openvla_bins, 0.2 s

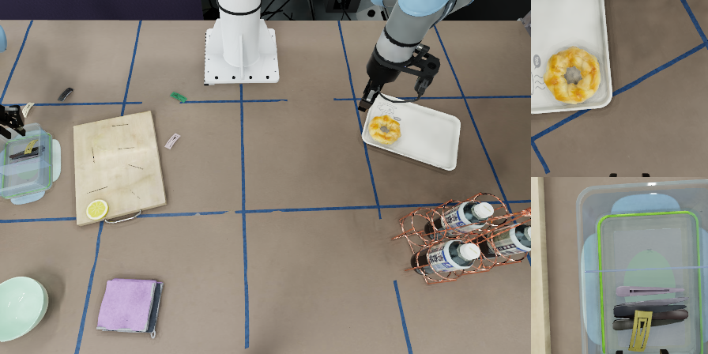R -703 -123 810, -4 41 91, -96 22 -15, 35. L 261 -193 762, -3 41 91, -45 81 -38, 24. Camera 810, 4 -41 -91

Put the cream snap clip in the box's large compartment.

109 95 151 127 139 153 103 128 128 128 128 128 128 70
